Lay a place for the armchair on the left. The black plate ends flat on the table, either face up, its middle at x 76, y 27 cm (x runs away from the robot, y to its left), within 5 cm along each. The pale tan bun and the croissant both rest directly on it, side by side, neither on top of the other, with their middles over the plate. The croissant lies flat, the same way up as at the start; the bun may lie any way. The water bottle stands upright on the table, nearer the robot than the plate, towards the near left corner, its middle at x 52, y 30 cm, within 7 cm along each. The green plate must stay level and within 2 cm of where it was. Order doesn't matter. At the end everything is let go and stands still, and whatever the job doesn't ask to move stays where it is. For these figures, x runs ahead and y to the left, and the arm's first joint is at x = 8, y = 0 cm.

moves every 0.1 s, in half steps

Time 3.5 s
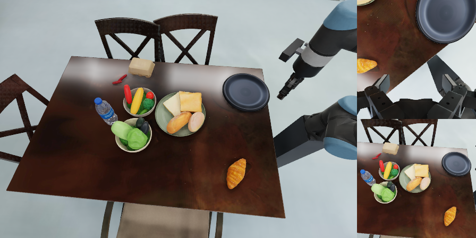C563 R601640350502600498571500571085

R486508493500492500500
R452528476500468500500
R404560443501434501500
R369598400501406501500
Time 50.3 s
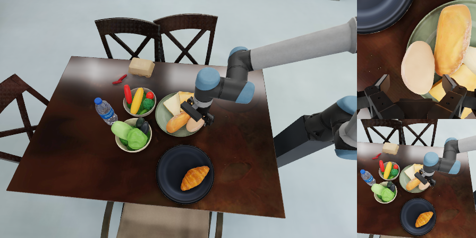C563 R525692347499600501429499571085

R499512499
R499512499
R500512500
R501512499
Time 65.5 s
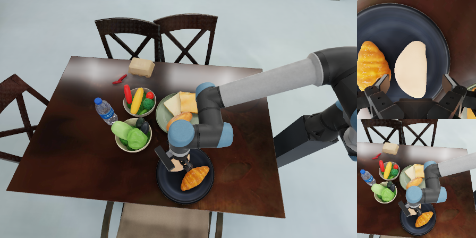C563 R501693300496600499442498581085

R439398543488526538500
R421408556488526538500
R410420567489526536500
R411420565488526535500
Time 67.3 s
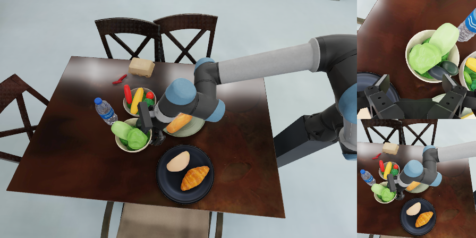C563 R467669321452588494473491596085

R310492626483538550500
R319496639483538553500
R350498635483534550500
R389502617486526542500
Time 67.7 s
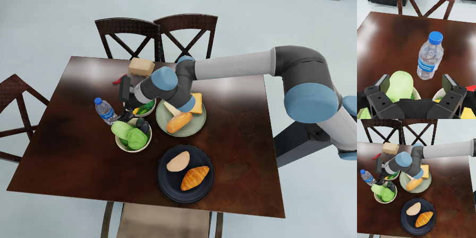C563 R436666346426567500497497600085

R436508575491516526500
R474512534496508511500
R494514508
R500514500
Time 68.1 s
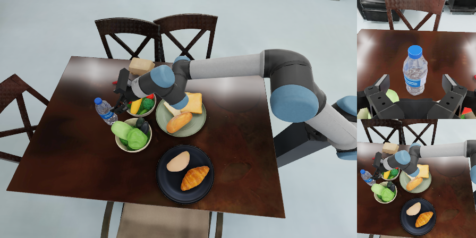C563 R430665353420560502503500600085

R500516500
R500516500
R500512500
R500506500
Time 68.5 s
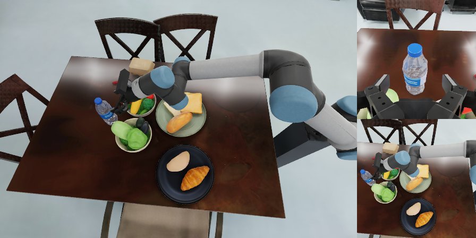C563 R430667353420560502503500600085

R500504500
hold
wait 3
R492510499
R483518499
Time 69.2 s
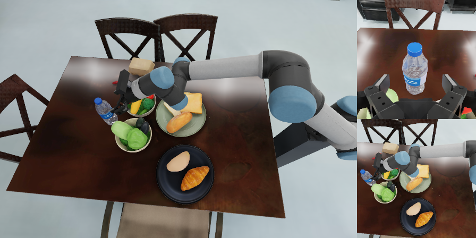C563 R429668353420560502503500600085

R476522497
R476520497
R475520496
R476520497
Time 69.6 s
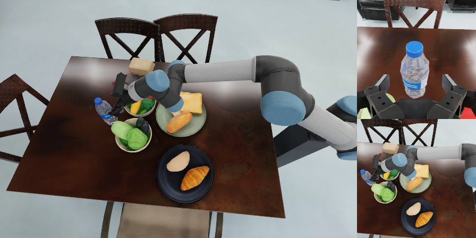C563 R425672353420560502503500600085

R476518497
R479516497
R479514497
R480512496
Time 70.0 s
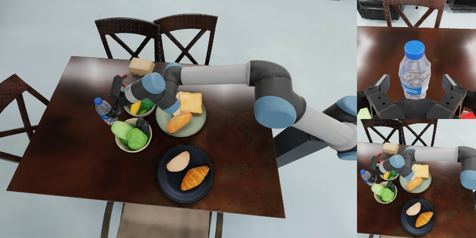C563 R421676353420560503503500600085

R483510496
R485508495
R486508496
R486506496
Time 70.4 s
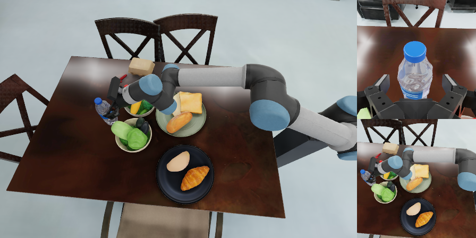C563 R418678353420560503503500600085

R489506496
R490504498
R492504497
R492504497
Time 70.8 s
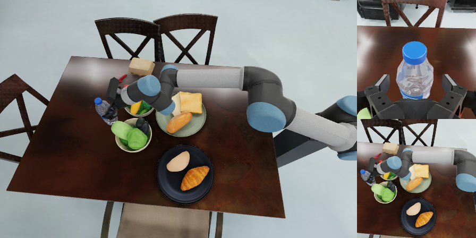C563 R417679353420560502503500600085

R492502497
R493502498
R495502497
R495502497
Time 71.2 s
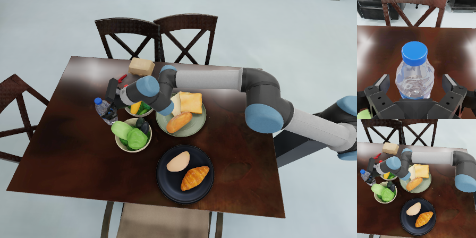C563 R415680353420560502503500600085

R495500497
R495500497
R495500497
R495500497
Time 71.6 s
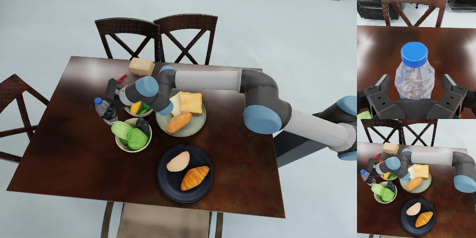C563 R415680353420560502503500600085

R495500497
R496502496
R496502496
R495500497
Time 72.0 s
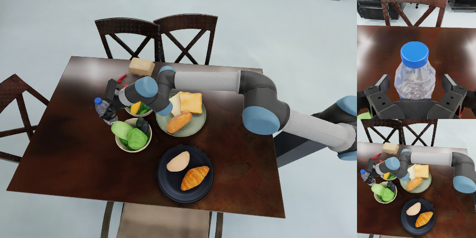C563 R414681353420560502503500600085

R495500497
R497500497
R497500497
R497498497
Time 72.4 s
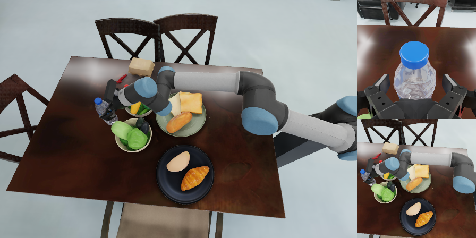C563 R413682353420561502503500600085

R497496497500498500460
R499496496500498500460
R499496496500498500460
R499496499500500500460
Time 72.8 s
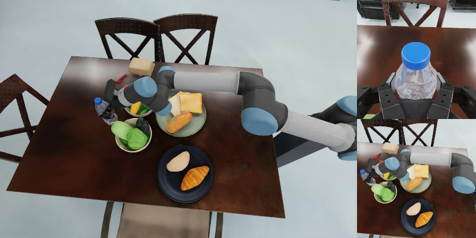C563 R413681353420561502502500600060

R500498500500500500460
R500498500500500500460
R500498500500500500460
hold
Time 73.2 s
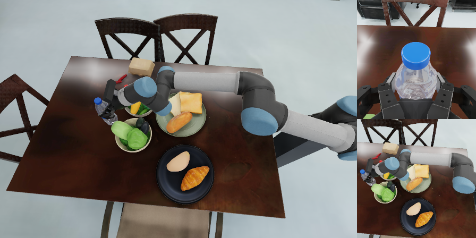C563 R413681353421561502502500600059

hold
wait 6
R500468500
R500438500
R506406500500500506490
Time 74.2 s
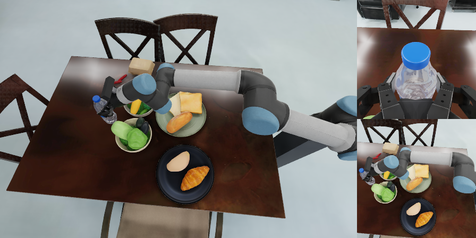C563 R413675353421561502502500600059

R510392499501500513490
R516382500500500518490
R516382500500500518490
R517382501500500518490
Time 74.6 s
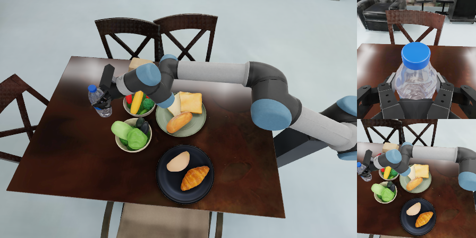C563 R416656352415553502502500600059

R515384502500500518490
R511424504499500511490
R505464503
R503492503
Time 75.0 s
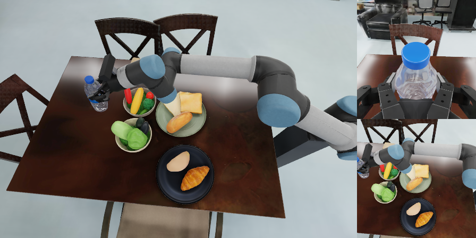C563 R417645352412548502502500600059

R503492503
R501492504
R501492504
R501494501
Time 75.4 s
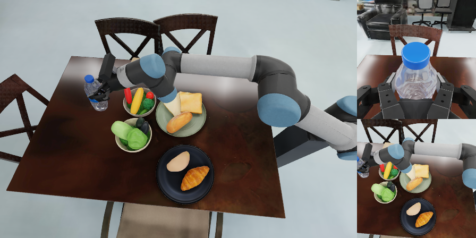C563 R417644352412547502502500600059

hold
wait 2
R500498497
R506498489
R514496477501496499490
